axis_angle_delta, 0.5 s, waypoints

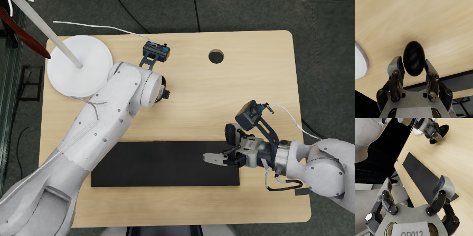R 380 -108 182, 25 86 -45, 57 -50 -65, 111. L 554 43 48, 23 -11 -97, -34 -94 2, 54. Camera 313 -27 873, 19 1 -98, -1 -100 -1

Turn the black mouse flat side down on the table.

right position: 0.6 -3.2 -3.7; rotation: -0.10 0.93 -0.34 20.9; gripper: 11.0
left position: 0.3 0.1 -3.2; rotation: 0.96 0.26 0.13 1.3; gripper: 4.7
